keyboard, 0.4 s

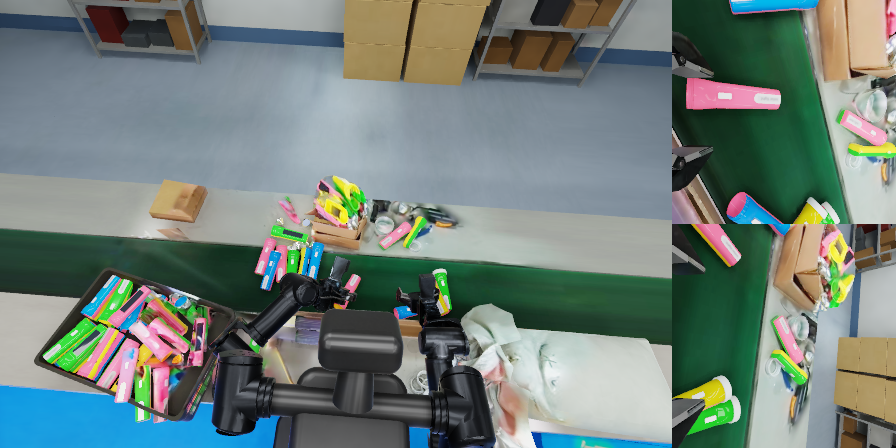R 302 1217 565, -6 58 81, 100 -2 8, 107. L 54 1265 566, 34 84 42, 88 -13 -45, 66. Camera 1388, 1 82 57, 100 -2 0

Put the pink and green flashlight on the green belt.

L> a48 f20 s42 k2 q7 l7 x1
